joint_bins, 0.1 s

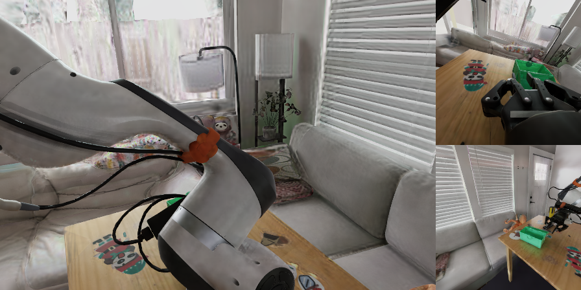R joints -20 19 -3 -119 65 91 25, 533 41 68, 7 95 -30, 97 1 25, 36. Camera 322 -491 467, 46 81 -36, 87 -50 -3

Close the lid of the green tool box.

128 128 128 128 128 128 129 104
